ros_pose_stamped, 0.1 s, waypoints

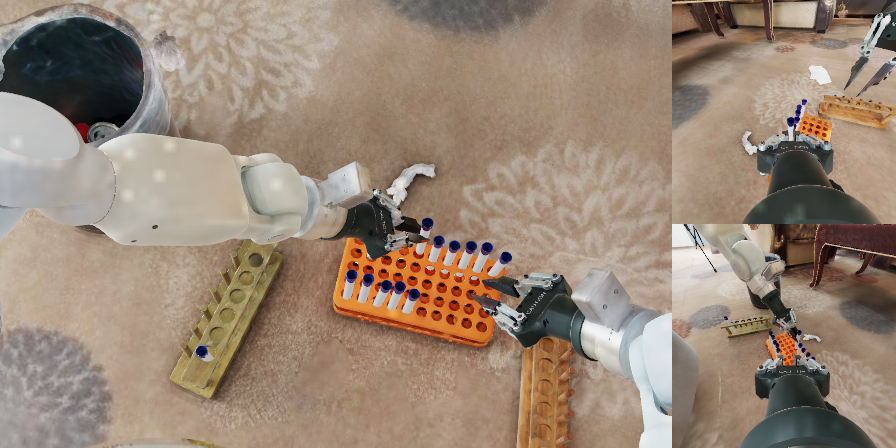R 451 -91 207, 28 65 -71, 92 -39 1, 24. L 537 2 118, 33 -62 -71, -89 -46 0, 12. Camera 87 -15 1212, 36 12 -92, 31 -95 0
right_pose: {position: {x: 0.4514, y: -0.0909, z: 0.2069}, orientation: {x: -0.770, y: -0.513, z: -0.319, w: 0.207}}
right_gripper: {position: 0.0240}
left_pose: {position: {x: 0.5366, y: 0.0020, z: 0.1181}, orientation: {x: 0.790, y: -0.481, z: 0.325, w: 0.197}}
left_gripper: {position: 0.0115}

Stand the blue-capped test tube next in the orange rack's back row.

right_pose: {position: {x: 0.4518, y: -0.0915, z: 0.2072}, orientation: {x: -0.772, y: -0.513, z: -0.314, w: 0.207}}
right_gripper: {position: 0.0251}
left_pose: {position: {x: 0.5361, y: 0.0020, z: 0.0976}, orientation: {x: 0.789, y: -0.482, z: 0.326, w: 0.197}}
left_gripper: {position: 0.0000}
